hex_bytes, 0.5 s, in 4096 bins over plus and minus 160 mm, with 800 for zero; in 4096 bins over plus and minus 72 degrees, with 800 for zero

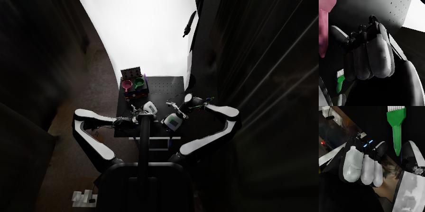R 69 1116 445, 11 99 -6, 69 -3 72, 27, tips 36 98 70, 38 45 75, 23 74 6, 39 72 -7, 54 70 -19. L -104 1152 529, 6 99 -10, 65 4 76, 13, tips 36 -94 73, 35 -54 74, 19 -74 13, 34 -73 -1, 48 -73 -14. Camera 1163, -1 89 46, 100 1 0

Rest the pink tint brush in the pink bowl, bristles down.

800800800800800800A4880080080080080080080080080080080080080080080092D83B2A088A7F5774FFF800800800800800800800800800800800800800800800
